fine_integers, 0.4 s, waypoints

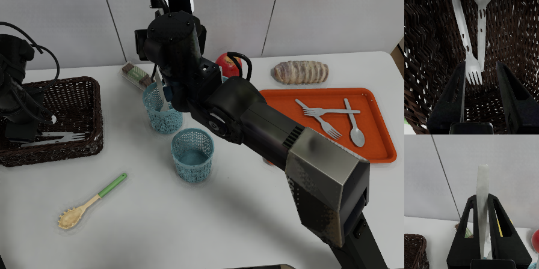R 470 29 314, 98 19 -8, 17 -98 -13, 10. L 406 332 94, 22 12 -97, 97 -12 20, 29. Camera 30 -2 661, 49 -4 -87, -8 -100 0
46955,2913,31448,-21666,-615,-19673,1020,40584,33177,9371,22791,20460,3720,2922

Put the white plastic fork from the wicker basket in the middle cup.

46877,3843,31549,-21386,-760,-19756,0,40596,37547,5369,20882,23710,1178,3008
